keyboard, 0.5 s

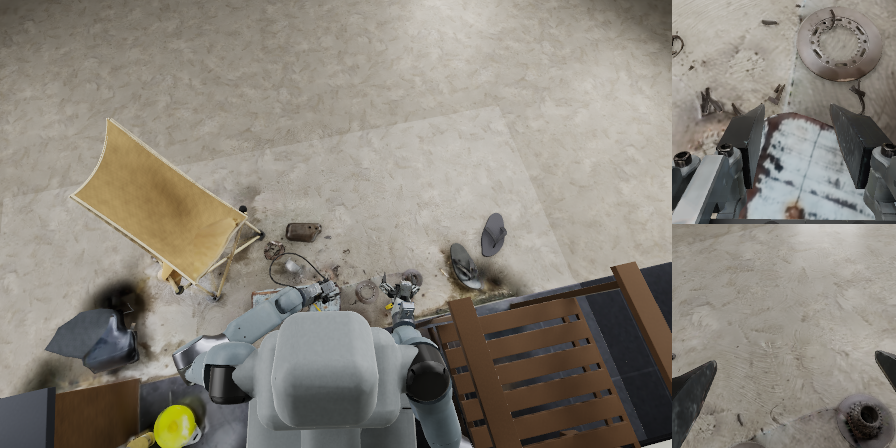R 242 1341 245, 6 53 84, 100 3 -9, 101. L 7 1504 209, 59 76 26, 42 -1 -91, 43. Camera 1612, 0 95 31, 100 0 0

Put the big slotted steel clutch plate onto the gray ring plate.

L> d97 f54 w23 e6 z6
